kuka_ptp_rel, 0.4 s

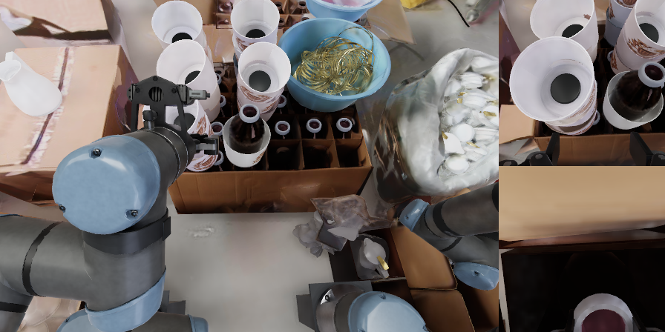R joints -134 -124 -141 -7 91 46, 182 -607 267, 0 3 -100, -100 -1 0, 48. L joints -99 -52 -136 -44 94 -5, 347 92 706, 62 -3 -78, -5 -100 0, 69. Camera 75 -9 1151, 42 -4 -90, -4 -100 2

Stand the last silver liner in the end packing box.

R: PTP_REL {A1 1.14, A2 -8.16, A3 0.25, A4 8.98, A5 -1.13, A6 1.14}
R: GRIP(8.2)
L: GRIP(70.3)
